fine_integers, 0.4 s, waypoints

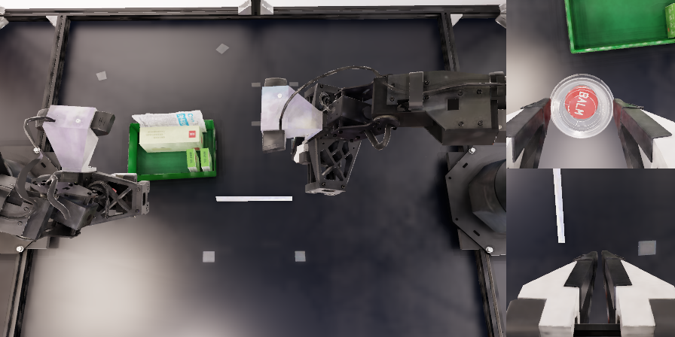R 51 -70 137, 2 36 -93, 100 -3 0, 3. L 0 224 120, 33 -2 -94, -6 -100 0, 45. Camera -131 -4 693, 27 1 -96, 0 -100 -1
5136,-6963,13664,-20570,-19918,-3878,268,2,22380,12036,30852,-983,5283,4452

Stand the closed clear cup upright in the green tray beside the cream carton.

4882,-6941,13454,-20511,-20129,-3738,212,2374,19945,11158,30995,215,5310,4114
